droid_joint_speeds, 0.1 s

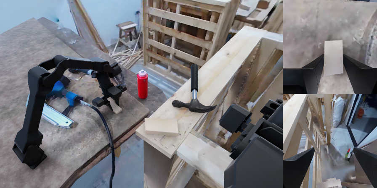R joints -18 68 77 -43 0 0, 334 -389 314, 79 -26 -56, -31 -95 1, 86. L joints -6 126 94 -62 22 96, 388 172 18, -11 -37 -92, -98 20 3, 36. Camera 3 -232 651, 60 37 -71, 52 -85 0

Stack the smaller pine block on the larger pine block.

[0.00, 0.00, 0.00, 0.00, 0.00, 0.00, 0.00, -0.03, -0.15, 0.20, -0.32, 0.00, -0.05, 0.65]
